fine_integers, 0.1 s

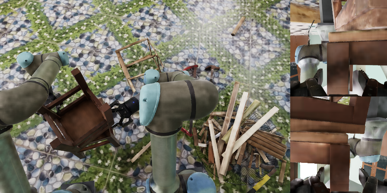R 331 84 324, -52 85 12, -85 -52 -5, 68. L 393 357 327, -94 -34 5, 35 -94 7, 68. Camera 62 -62 1187, 40 -5 -91, -12 -99 0
33139,8399,32384,-14986,7908,16418,6777,39259,35677,32716,19569,2793,-20389,6830

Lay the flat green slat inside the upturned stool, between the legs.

33326,7962,32270,-14983,7897,16440,6820,39712,35744,32574,19582,2856,-20346,6820
